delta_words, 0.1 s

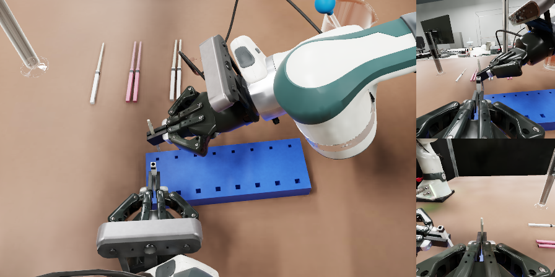R -112 600 375, -90 42 -13, -12 5 99, 4. L -111 605 297, -8 24 97, 99 9 6, 6. Camera 706, -4 85 52, 100 5 0

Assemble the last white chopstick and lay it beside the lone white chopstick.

R right 30 up 14 near 8 tipnear 3 ccw 2 tipright 6 close 4 L right 13 up 16 tipnear 1 cw 2 tipleft 6 close 6
